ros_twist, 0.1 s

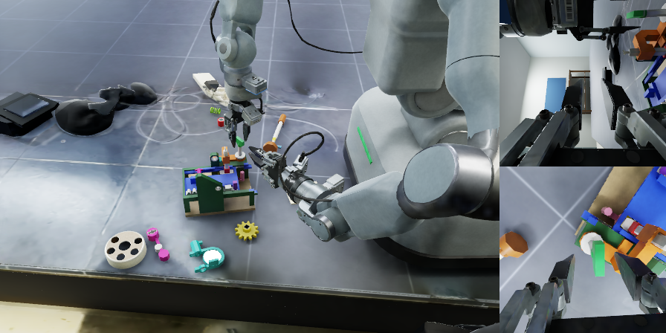R 382 -103 139, 0 0 -100, 75 67 0, 45. L 349 58 227, 62 -79 -1, 0 0 -100, 20. Camera 368 863 873, -1 -76 -65, -100 2 0

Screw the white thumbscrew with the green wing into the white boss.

right_twist: {linear: {x: 0.001, y: -0.001, z: 0.019}, angular: {x: 0.01, y: 0.01, z: 0.05}}
right_gripper: {position: 0.041}
left_twist: {linear: {x: 0.000, y: 0.000, z: 0.000}, angular: {x: 0.00, y: 0.00, z: 0.00}}
left_gripper: {position: 0.020}
